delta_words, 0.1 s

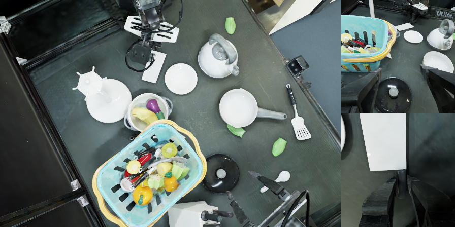R -49 744 352, 0 100 -2, -96 1 29, 13. L 162 586 -63, -60 34 72, 73 -12 67, 59. Camera 759, 0 99 17, 100 0 0

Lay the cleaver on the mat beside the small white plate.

R left 2 down 1 near 1 cw 1 close 13 L right 0
